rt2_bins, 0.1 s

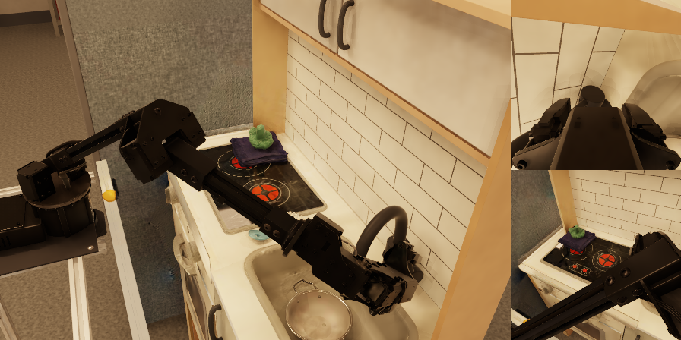R 421 -303 119, 72 36 -59, -52 -30 -80, 56. Camera 90 -654 592, 28 78 -56, 94 -34 0

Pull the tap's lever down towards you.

0 123 128 123 129 129 128 0
